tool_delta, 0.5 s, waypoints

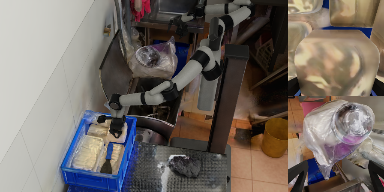R 198 1330 2007, -41 91 6, -89 -42 16, 89. L -142 1510 1310, 1 100 0, 18 0 98, 69. Base. Camera 1627, 0 69 73, 100 0 0

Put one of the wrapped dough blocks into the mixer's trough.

R500500500500500500500 L519514378501501507459
